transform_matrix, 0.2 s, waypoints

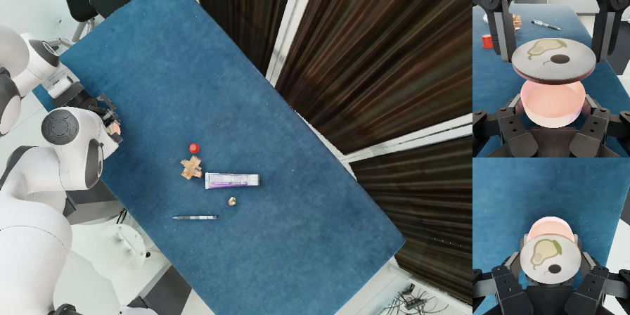R 295 288 95, -2 23 -97, -100 -6 1, 68. L 295 297 28, 4 -90 -43, -100 -5 1, 66. Camera 495 -93 1048, 6 7 -100, 78 -62 0
right matrix: 0.052 -0.998 -0.019 0.295 -0.971 -0.055 0.233 0.288 -0.233 0.006 -0.972 0.095; gripper: 0.068
left matrix: 0.028 -0.999 0.041 0.295 -0.425 -0.049 -0.904 0.297 0.905 0.008 -0.426 0.028; gripper: 0.066

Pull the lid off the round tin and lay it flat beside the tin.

right matrix: 0.053 -0.998 -0.018 0.297 -0.971 -0.055 0.232 0.264 -0.233 0.006 -0.972 0.087; gripper: 0.028
left matrix: 0.026 -0.999 0.041 0.295 -0.425 -0.048 -0.904 0.297 0.905 0.006 -0.426 0.029; gripper: 0.027
